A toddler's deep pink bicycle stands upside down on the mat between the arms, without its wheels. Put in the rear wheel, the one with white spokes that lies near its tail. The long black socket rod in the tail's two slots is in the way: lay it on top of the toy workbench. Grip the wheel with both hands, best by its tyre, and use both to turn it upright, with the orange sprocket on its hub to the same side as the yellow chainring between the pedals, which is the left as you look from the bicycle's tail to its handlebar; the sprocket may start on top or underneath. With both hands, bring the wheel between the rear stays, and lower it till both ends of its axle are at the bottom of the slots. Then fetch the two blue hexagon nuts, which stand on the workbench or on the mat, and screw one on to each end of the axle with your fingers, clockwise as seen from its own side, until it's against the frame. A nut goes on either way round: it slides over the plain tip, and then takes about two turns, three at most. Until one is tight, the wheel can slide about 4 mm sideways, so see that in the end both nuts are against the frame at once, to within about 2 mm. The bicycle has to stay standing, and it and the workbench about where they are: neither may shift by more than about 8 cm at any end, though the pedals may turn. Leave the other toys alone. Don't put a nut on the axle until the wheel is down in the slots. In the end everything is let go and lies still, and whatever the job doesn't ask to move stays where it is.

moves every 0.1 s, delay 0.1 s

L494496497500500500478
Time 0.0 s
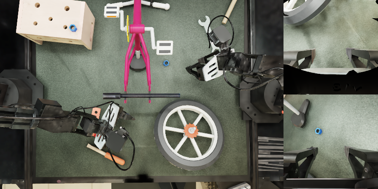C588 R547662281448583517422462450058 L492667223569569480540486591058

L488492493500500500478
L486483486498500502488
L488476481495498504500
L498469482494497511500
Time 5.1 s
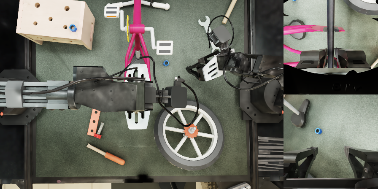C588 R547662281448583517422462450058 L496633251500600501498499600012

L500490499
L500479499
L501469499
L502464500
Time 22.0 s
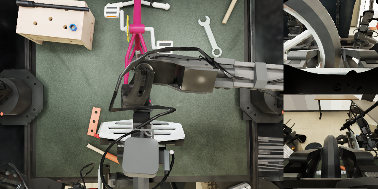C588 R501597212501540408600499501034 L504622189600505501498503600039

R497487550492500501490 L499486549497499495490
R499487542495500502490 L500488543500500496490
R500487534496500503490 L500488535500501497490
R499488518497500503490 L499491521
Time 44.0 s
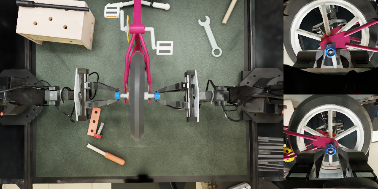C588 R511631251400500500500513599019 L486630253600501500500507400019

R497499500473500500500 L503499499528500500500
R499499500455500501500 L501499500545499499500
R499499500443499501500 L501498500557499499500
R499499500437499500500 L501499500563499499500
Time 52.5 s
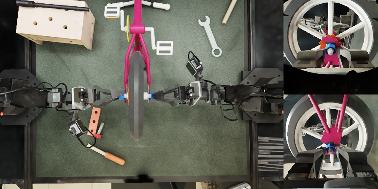C588 R508631251400499499501404530020 L488632253600499500499400496019

R500502501425500501490 L500501498572499499490
R501502501439500500490 L499502499559500500490
R502503501451500500490 L499502499547500500490
R502503500473500499490 L499502499526500500490
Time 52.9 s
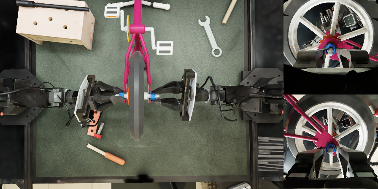C588 R508630251400499500500464593020 L489630254600500500500438422019

R502503501490500499490 L499503499510500501490
R502503500 L499503499
R502503500 L499503499
R502503500 L499502499
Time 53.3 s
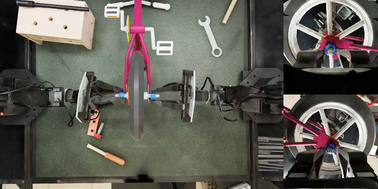C588 R508630251400499500501479598020 L489630254600499500500450413019

R502503500 L499502499
R501502500 L499502499
R501502500
R501502500
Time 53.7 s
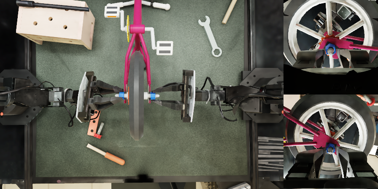C588 R508630251400499500501479598020 L489630254600500500500451413019

hold
R501502501 L499502499
hold
R501502500
L499502500
R501502500
hold
R501501500500500500518 L500501500500500500519
R500501500500500500518 L500500499500501500519
R499499501518500500513 L501498500481501500513
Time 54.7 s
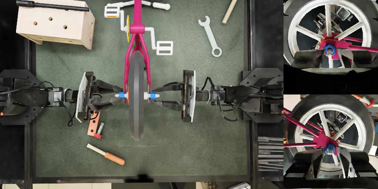C588 R509631251400500500500479598030 L488631253600501499500451413030

R497495501537500501500 L502496501463500499500
R497495501570501501500 L502494501430500499500
R497494502595501501500 L502493500405500499500
R497493503565501501492 L502492498434500499491
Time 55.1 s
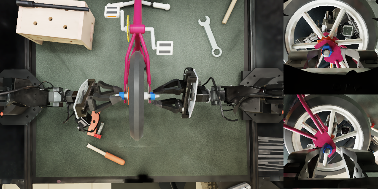C588 R509633251400501499499425566037 L488633254600502499501409459037

R497492502526501502491 L502491499473500498491
R497492501506500502477 L503492500494500498477
R497494500502500502481 L503494500497500498482
R497497499502499501488 L503496500498499499490
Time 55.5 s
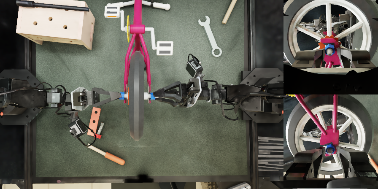C588 R509632252400499500501406533022 L488632253600500499500400497020

R497498499502500501491 L503498501498499500494
R497498499501500501492 L503498501499499500494
R497498499500500500492 L502498501499500499494
R497499499484500501490 L502499500515500499504
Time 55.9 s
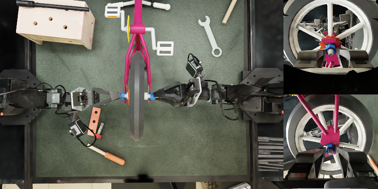C588 R509632252400499500501405532020 L488632253600500500500400498018

R497499498468499501490 L502500500531500499500
R497499498449499501490 L503499501551499498500
R497500500437499501490 L503499501563499498500
R497498499444500502490 L501500501557499499500
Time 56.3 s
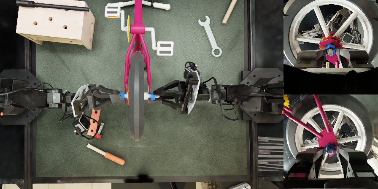C588 R509632252400500500500430572020 L488631253600500499499411454018

R498499500454500501490 L501499502547499499500
R498498499474500501490 L501499501526500499500
R498499500490500501490 L501499501511500499500
R498499500497500501490 L501499500504500499500
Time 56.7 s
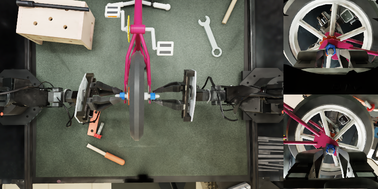C588 R509631251400500500500472596020 L488631253600500499499444417018

R498499500
R498499500 L502499501
R498498501
R498498501
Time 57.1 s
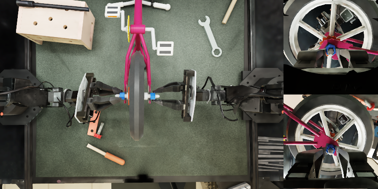C588 R509631251400500500500473596020 L488631253600500499499445417018

R498499501 L501499501
R498498501 L501499501
R498498501 L501499501
R498498501 L501500501
R498498501
R498498501
R498499500 L501498501
R498499501498500500519 L501499501501500500521
R498498501498500500519 L502500501501500500521
R498498501499501501513 L501498501502499499513
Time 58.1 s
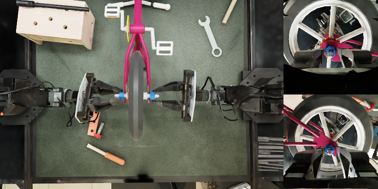C588 R509632251400501500499473596030 L488632253600501499499445417031

R499495501 L501496500
R499495500 L501496499
R499498499 L501497499
R499498499 L501497499
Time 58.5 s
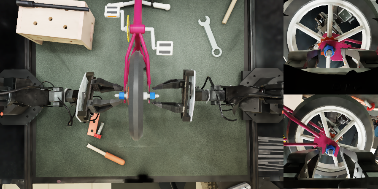C588 R508632252400500500500474597037 L488631254600501500500446416038

L500498499
hold
R511500500 L488500499
R522500499 L478499499
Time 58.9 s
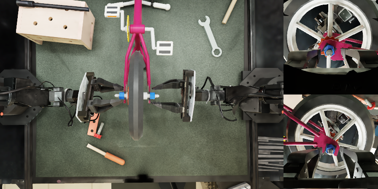C588 R509631251400499500501474597037 L488631254600500500500446416038

R535500499 L466501499
R542501499 L459502500
R540501500 L462502500
R535502499 L467503501
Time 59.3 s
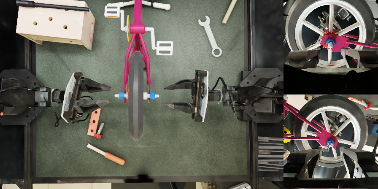C588 R519631251400499500501474597037 L477630254600499500499446416038

R522502500 L480503500
R512503500 L489503500
R506503501 L495504500
R505503501 L496504500
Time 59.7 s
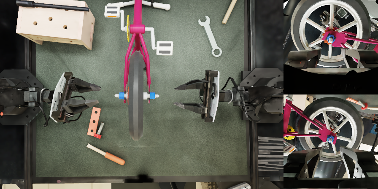C588 R525630251400498500501474597037 L472630254600499500499446416038

R505504501 L497505500
R505505501 L497505500
R504504500 L498504499
R502501501 L499503499
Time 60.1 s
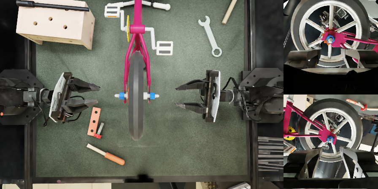C588 R525631251400499500501474597037 L471631254600499500499446416038

hold
hold
hold
hold
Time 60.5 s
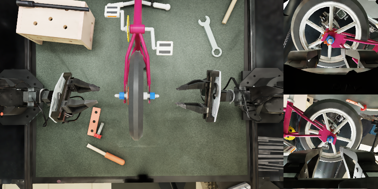C588 R526631251400499500501474597037 L471631253600500499499446416038

hold
hold
hold
hold
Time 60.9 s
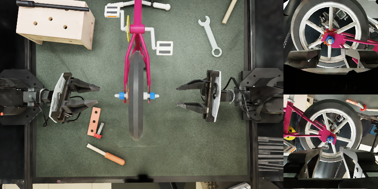C588 R526631251400499500501474597037 L471631253600500499500446416038

hold
hold
hold
hold
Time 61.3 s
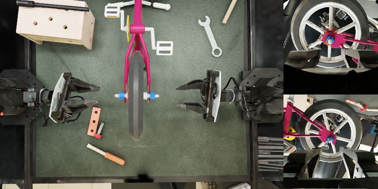C588 R526631251400499500501474597037 L471631253600500499500446416038

hold
hold
hold
hold
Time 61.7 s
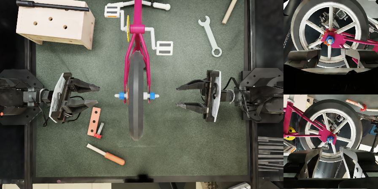C588 R526631251400499500501474597037 L471631253600500499500446416038

done
